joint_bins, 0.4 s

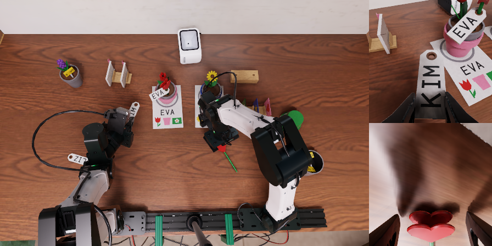R joints 28 118 72 -58 0 -1, 261 -114 15, -22 -12 -97, 49 -87 0, 61. L joints 6 76 16 28 25 14, 334 214 104, 81 -33 -48, -38 -93 0, 27. Camera 32 51 926, 33 -3 -94, -2 -100 3

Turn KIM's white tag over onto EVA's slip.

128 128 128 128 128 128 171 136 195 115 211 138 134 0
